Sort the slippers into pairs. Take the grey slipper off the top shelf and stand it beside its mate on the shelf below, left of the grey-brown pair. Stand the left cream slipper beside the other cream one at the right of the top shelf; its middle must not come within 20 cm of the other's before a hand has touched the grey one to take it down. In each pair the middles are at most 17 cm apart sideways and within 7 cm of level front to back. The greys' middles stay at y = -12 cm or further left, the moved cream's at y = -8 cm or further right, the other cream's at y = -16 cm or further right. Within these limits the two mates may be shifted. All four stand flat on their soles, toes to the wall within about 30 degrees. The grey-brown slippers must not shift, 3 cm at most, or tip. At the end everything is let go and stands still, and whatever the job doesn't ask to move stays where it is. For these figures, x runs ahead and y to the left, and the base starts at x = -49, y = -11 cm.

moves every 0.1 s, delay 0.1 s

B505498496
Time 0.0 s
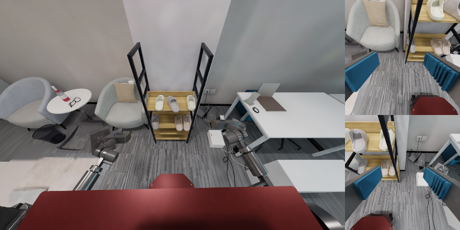C549 R591662376499564577600500502075e600627255 L407679358499565576600499502074e405631235 E500550

L501497502 B509496491
L501497502 B514494486
L501498502 B516493485
L501498502 B517493484
L501498502 B517493483
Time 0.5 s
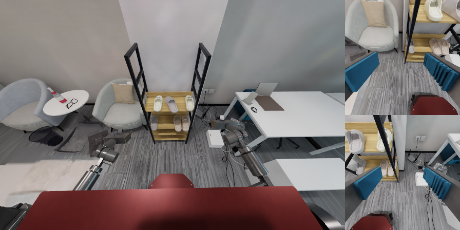C549 R591662376499564577600500502075e600627255 L407679358499565576600499502074e405631235 E500550

B517493483
B517492483
B516492483
B516492484
B516492484
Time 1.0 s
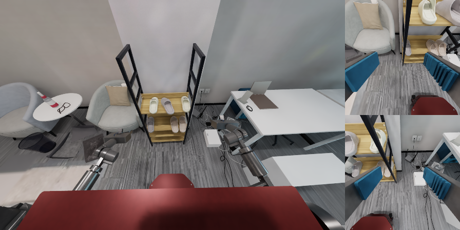C549 R591662376499564577600500502075e600627255 L407679358499564576600499502074e405631235 E500550

B517493484
B517493483
B517493483
B517492483
B517492483
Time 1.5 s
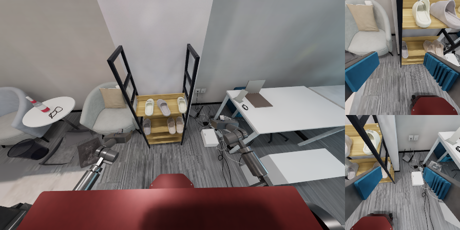C549 R591662376499564577600500502075e600627255 L407679358499564576600499502074e405631235 E500550

B517492483
B517492484
B517492484
B516492484
B516493483
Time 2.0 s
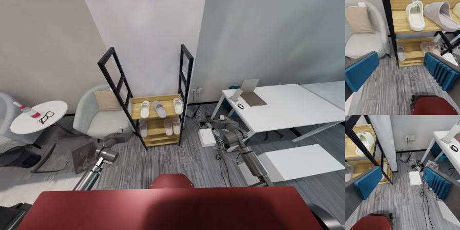C549 R591662376499564577600500502075e600627255 L407679358499564576600499502074e405631235 E500550

B516493483
B517493483
B517492483
B517492483
B517492484
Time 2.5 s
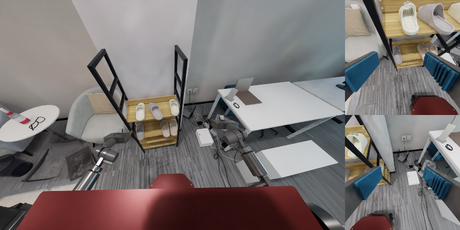C549 R591662376499564577600500502075e600627255 L407679358499564576600499502074e405631235 E500550

B517493484
B517493484
B517493483
B517492483
B517492483
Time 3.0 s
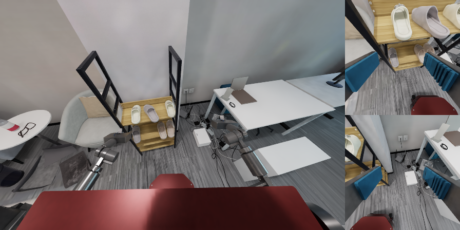C549 R591662376499564577600500502075e600627255 L407679358499564576600499502074e405631235 E500550

B517492483
B517493483
B517493483
B517493484
B516492484
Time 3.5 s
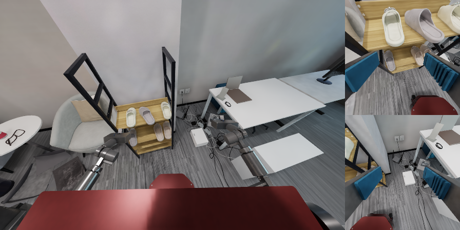C549 R591662376499564577600500502075e600627255 L407679358499564576600499502074e405631235 E500550

B517492484
B517492483
B517493483
B517493483
B517493483
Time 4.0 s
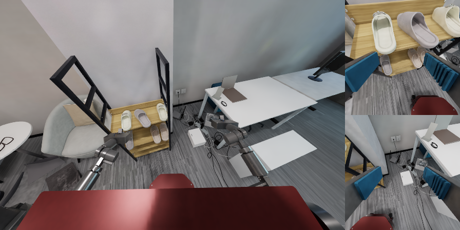C549 R591662376499564577600500502075e600627255 L407679358499564576600499502074e405631235 E500550

B517493483
B517492483
B517492484
B517492484
B517493484
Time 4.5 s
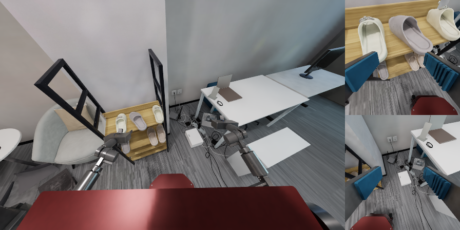C549 R591662376499564577600500502075e600627255 L407679358499564576600499502074e405631235 E500550

B517493483
B516493483
B517493483
B517493483
B517493483
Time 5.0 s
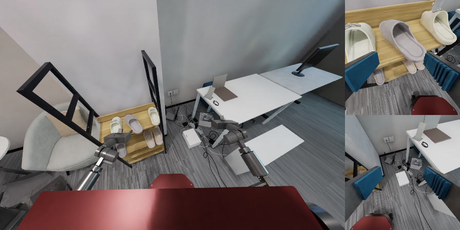C549 R591662376499564577600500502075e600627255 L407679358499564576600499502074e405631235 E500550

B517492483
B517492484
B517492484
B517493484
B517493483
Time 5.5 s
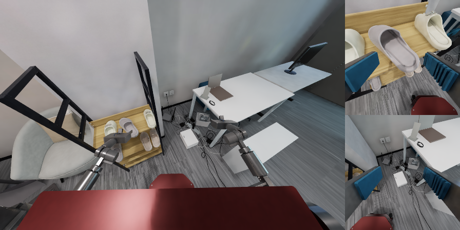C549 R591662376499564577600500502075e600627255 L407679358499564576600499502074e405631235 E500550

B517493483
B517493483
B517493483
B517493483
B517493483
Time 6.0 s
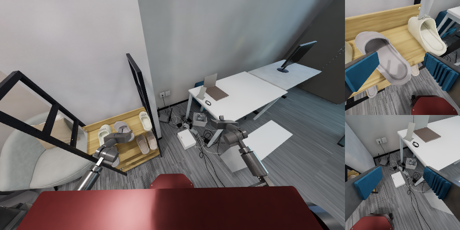C549 R591662376499564577600500502075e600627255 L407679358499564576600499502074e405631235 E500550

B517493484
B517492484
B512494488
B508496493
hold
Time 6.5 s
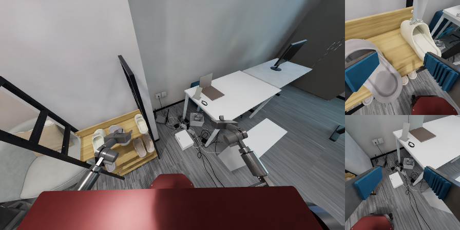C549 R591662376499564577600500502075e600627255 L407679358499564576600499502074e404631235 E500550

hold
hold
hold
L498500499501501503470
L497500498502501505470
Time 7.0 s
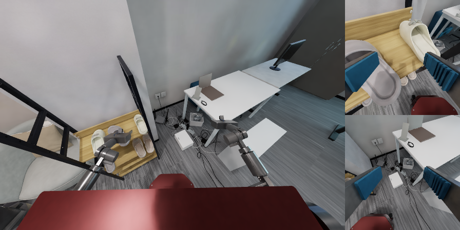C549 R591662376499564577600500502075e600627255 L407678358499564577600500502065e405631235 E500550

L494499497503502511488
L490499496504503517500
L487499495504504523500
L485498494503504528500
L485498494502503530500
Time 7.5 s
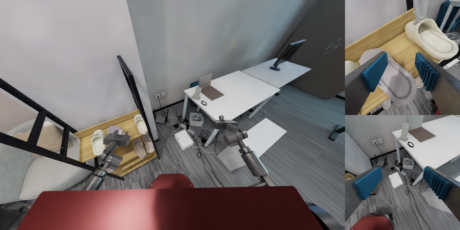C549 R591662376499564577600500502075e600627255 L402678356484557581595530497045e411631230 E500550

L485498493500502531500
L485497493498501532500e506499500
L484497494496500532500e492501505
L483496494493500533500
L485496494492499532500
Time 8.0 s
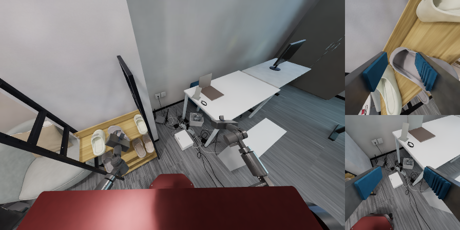C549 R591662376499564577600500502075e600627255 L392677352453542578557581490045e418631231 E500550

L487497495492498527500
L489496497492497522500e496500517
L493497498494498514500e492501514
L495498499497499509500
L498499499499499504500
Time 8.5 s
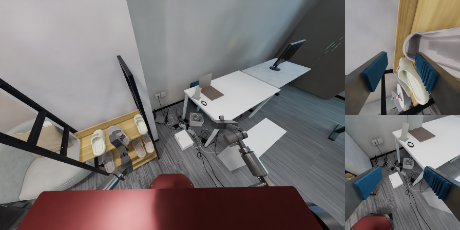C549 R591662376499564577600500502075e600627255 L387676350438533571528594480045e418631237 E500550

hold
hold
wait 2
L498503503
L495505506
L489509514500501500500
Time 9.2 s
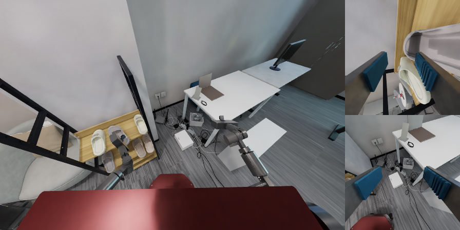C549 R591662376499564577600500502075e600627255 L387677350437532571526594480045e417631239 E500550

L484514519
L480515523499501500500
L480514525e481494532
L481511524e483492532
L482508522
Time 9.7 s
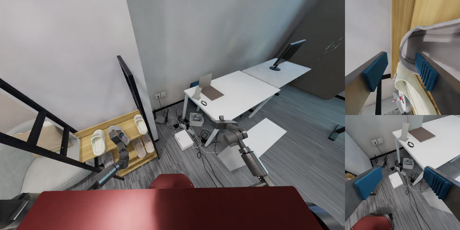C549 R591662376499564577600500502075e600627255 L378685360438534571526594478045e410629251 E500550

L487506516
L492503510
L497501505
L499500502
hold
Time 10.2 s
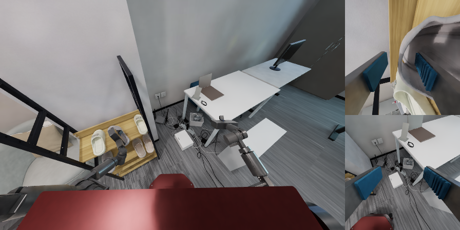C549 R591662376499564577600500502075e600627255 L373687366438533571526594479045e407626260 E500550

hold
hold
L500499500500501500460
L500499500500501500460
L500500500500500500478
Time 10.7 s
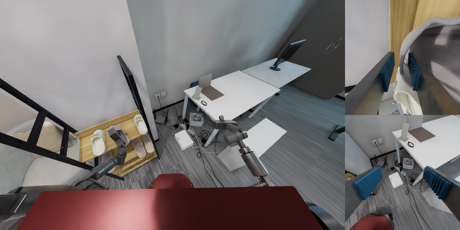C549 R591662376499564577600500502075e600627255 L373687366439533572526594479015e407626260 E500550

L500499500500500500492
L500499500500500500493
L500500500500500500494
L500499500500500500494
hold
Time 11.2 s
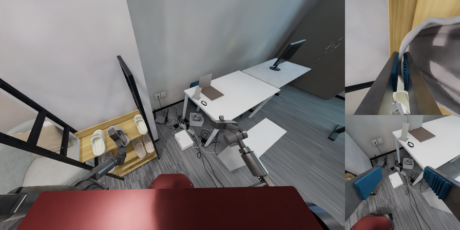C549 R591662376499564577600500502075e600627255 L373687366439534571526594478007e407626259 E500550

L501496498
L503492497
L505485494
L507478491
L506483491
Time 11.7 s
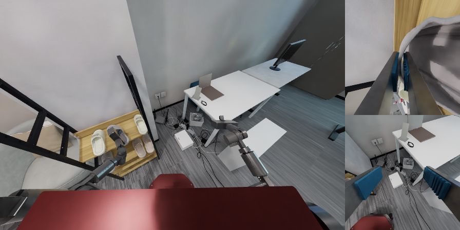C549 R591662376499564577600500502075e600627255 L374681365439533572525594478006e408628255 E500550

L504490494
L502496497
hold
hold
hold
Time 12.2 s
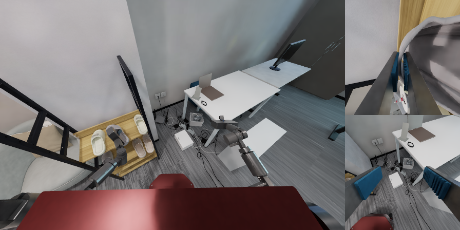C549 R591662376499564577600500502075e600627255 L376678363439533572526594478006e409629249 E500550

L501499494
L502499489501501500494
L505501476500502500494
L508501466500503501494
L510502452500504500494
L512501444500505500494
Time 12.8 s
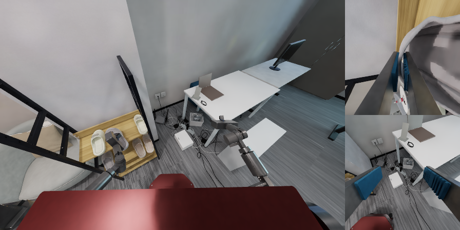C549 R591662376499564577600500502075e600627255 L379677351441533574525594479006e408630236 E500550

L513503439499505500494
L514502438499505500494
L514502439500505501494
L513501439500505501494
L511501449499504500494
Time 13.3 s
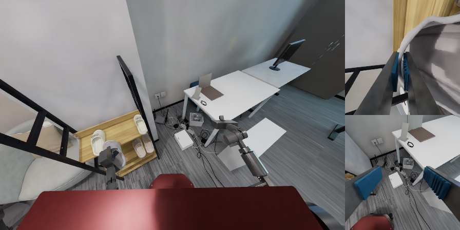C549 R591662376499564577600500502075e600627255 L386678320448532579523595477006e403626208 E500550

L509501458499503500494
L506501472
L504500483500502500494
L501500493e493497498
hold
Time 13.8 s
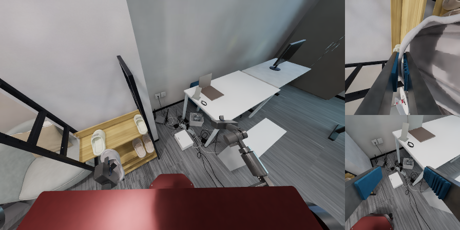C549 R591662376499564577600500502075e600627255 L390678304451533581522594475006e399620196 E500550

hold
hold
hold
R500506500e500507500 L500506500e502507500
R500514500e500514500 L500513500e502514500
R500518500e500518500 L500518500e501519501
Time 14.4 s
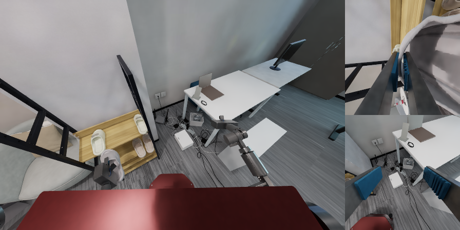C549 R591661376499564577600500502075e600627255 L390678304452532581521594475006e398620195 E500550

R500518500e500518500 L500518500e500519501
R500518500e500518500 L500518500e500519501
R500518500e500518500 L500518500e501519501
R500518500e500518500 L500518500e501519501
R500518500e500518500 L500518500e501518501
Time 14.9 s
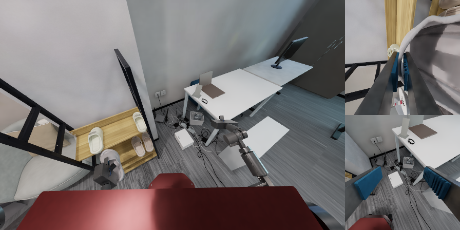C549 R591662376499564577600500502075e600627255 L390678304451532581522594475006e398620195 E500550

R500518500e500517500 L500518500e500518501
R500518500e500518500 L500518500e500518501
R500518500e500518500 L500518500e500519501
R500518500e500518500 L500518500e500519501
R500518500e500518500 L500518500e501518501
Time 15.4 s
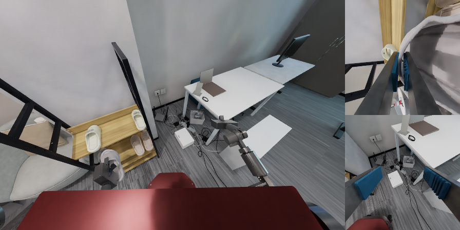C549 R591662376499564577600500502075e600627255 L390678304451533581522594475006e398620195 E500550

R500518500e500518500 L500518500e501518501
R500517500e500518500 L500518500e500518501
R500518500e500518500 L500518500e500519501
R500518500e500518500 L500518500e501519501
R500518500e500518500 L500518500e501519501
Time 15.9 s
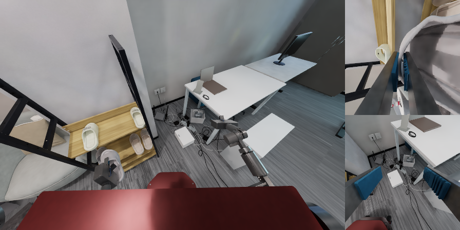C549 R591662376499564577600500502075e600627255 L390678304451533581522594475006e398620195 E500550

R500518500e500518500 L500518500e500519501
R500518500e500518500 L500518500e500518501
R500518500e500518500 L500518500e501518501
R500518500e500518500 L500518500e501518501
R500518500e500518500 L500518500e500519501
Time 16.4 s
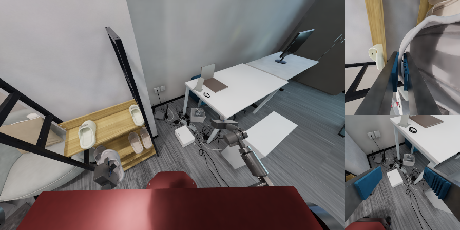C549 R591662376499564577600500502075e600627255 L390678304452533581521594475006e398620195 E500550

R500518500e500518500 L500518500e500519501
R500518500e500518500 L500518500e501519501
R500518500e500518500 L500518500e501518501
R500518500e500518500 L500518500e501518501
R500518500e500518500 L500518500e500519501
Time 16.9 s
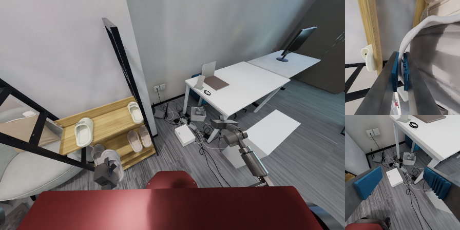C549 R591662376499564577600500502075e600627255 L390678304452533581521594475006e398620195 E500550

R500518500e500518500 L500517500e500519501
R500518500e500518500 L499518500e501518501
R500517500e500518500 L499518500e501519501
R500518500e500518500 L500518500e501519501
R500518500e500518500 L500518500e501519501
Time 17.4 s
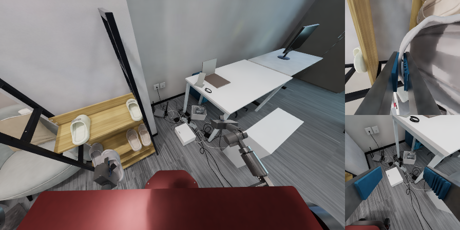C549 R591662376499564577600500502075e600627255 L390678304452533581522594475006e398620195 E500550

R500517500e500518500 L500518500e500519501
R500518500e500518500 L500518500e500519501
R500518500e500518500 L500518500e501519501
R500518500e500518500 L500518500e501518501
R500518500e500517500 L500518500e500518501
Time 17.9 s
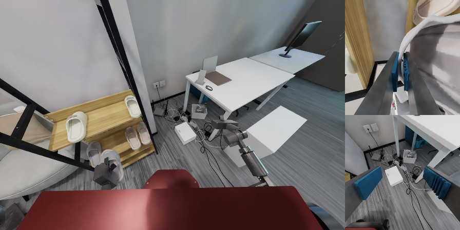C549 R591662376499564577600500502075e600627255 L390678304452532581522594475006e398620195 E500550

R500518500e500518500 L500518500e500519501
R500518500e500518500 L500518500e501519501
R500518500e500518500 L500518500e501519501
R500518500e500518500 L500518500e500518501
R500518500e500518500 L500518500e500519501
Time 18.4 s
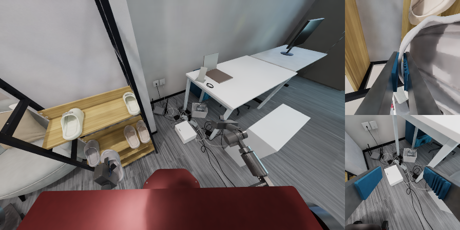C549 R591662376499564577600500502075e600627255 L390678304451533581522594475006e398620195 E500550

R500517500e500518500 L500518500e501518501
R500518500e500518500 L500518500e501518501
R500518500e500518500 L500518500e500518501
R500512500e500512500 L500512500e500513501
R500506500e500506500 L500505500e500507501
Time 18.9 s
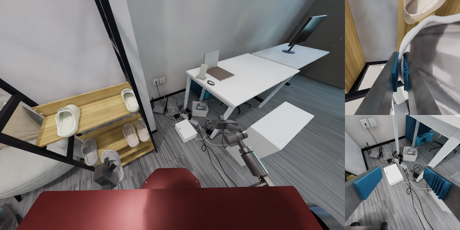C549 R591662376499564577600500502075e600627255 L390678304452533581521594475006e398619195 E500550

R500503501e500503501 L499502500e500504500
R500503500e501504501 L500503500e501505500
R500502500e501505501 L500503501e501506500
R501503500e500506501 L500503500e500506500
R501504500e500505500 L500504500e500505500
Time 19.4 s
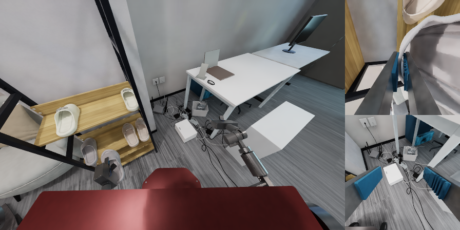C549 R591662376499564577600500502075e600627255 L390678304452532581522594475006e398620196 E500550

R499503500e500503500 L500503500e500504501
R500502500e500504501 L500503500e500505500
R500503500e500505501 L500502500e500505500
R499503500e500506501 L500502500e500506499
R500503500e500505501 L500504500e500505500
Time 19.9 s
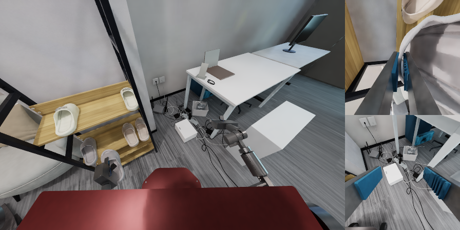C549 R591662376499564577600500501075e600627255 L390678304451532581522594475006e398620196 E500550

R500503500e501504500 L500503500e500504500
R500503500e501505500 L500503500e500505500
Re500504501 Le500505500
Re500502500 Le501503500
Re500500500 Le501501501
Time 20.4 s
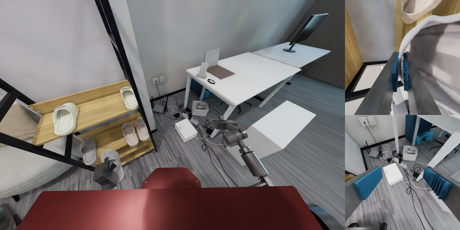C549 R591662376499564577600500501075e600627255 L390678304451532581522594475006e398620196 E500550

Re500500500 Le500501501
Re500500500 Le500501501
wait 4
L495501504
L491503508
L481506519500502500494
L473508527
L463510537500503501494
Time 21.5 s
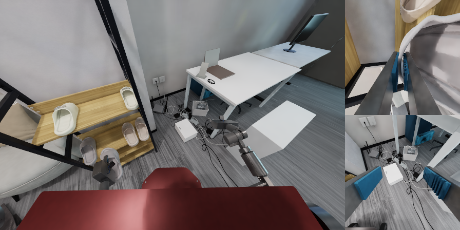C549 R591662376499564577600500501075e600627255 L384680309453533582521594474006e394621200 E500550

L457512544500505501494
L453512547500505500494
L453511547500504500494
L456511545501504501494
L459511544501504501494
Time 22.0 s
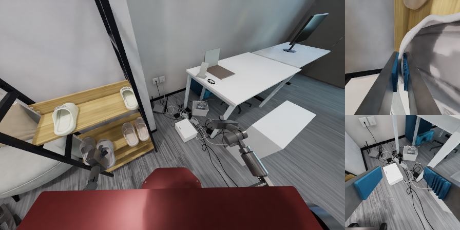C549 R591662376499564577600500501075e600627255 L361687331459533585520594473006e379621218 E500550

L468510539
L477510534
L484512528
L488512525
L493511515
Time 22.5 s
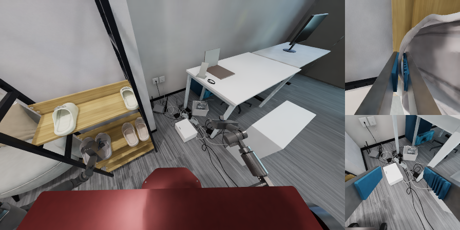C549 R591662376499564577600500501075e600627255 L346694348461533586518594473006e373620240 E500550

L499510507
L500507502
L501501502
hold
hold
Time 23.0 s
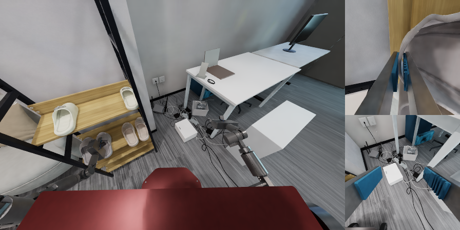C549 R591662376499564577600500501075e601627255 L345697351461532586518595473006e375620248 E500550

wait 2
L500501500500501500539
L500500500500501500539
Re515497501 L500499500500500500520
Re520496502
R502501500 L502498495
L504496490
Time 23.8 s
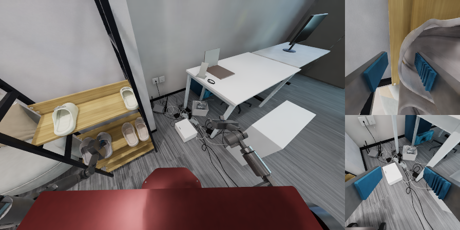C549 R592662376499564577600500501075e605626256 L346697351462532587518595473044e375620246 E500550

Re518495503 L508493477
Re522494503 L513489468500501499500
R502501499 L515482460
L518473457500501501500
L518463455500500502500
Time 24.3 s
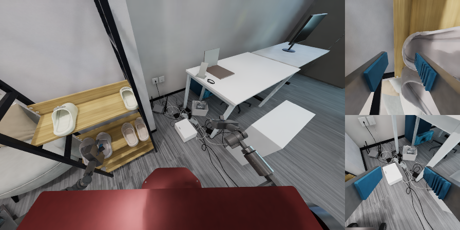C549 R591662376499564577600500502075e608625256 L353689337463532587518595473044e372618226 E500550

L519456457500500502500
Re512496503 L517451460501500502500
Re512496503 L516448462501501503500
L512443469e492470461
L508438475500499501500
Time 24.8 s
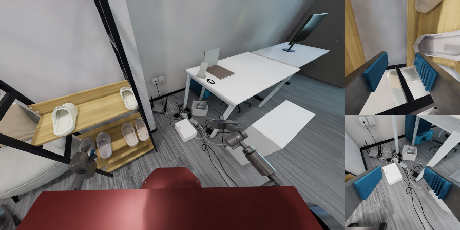C549 R591662376499564577600500501075e611624257 L363662317463528588512596474044e370608200 E500550

L503442483
R500500500 L500446490500498500500
R500487500 L499458495
R500476500 L499469498
R500472501 L499471499
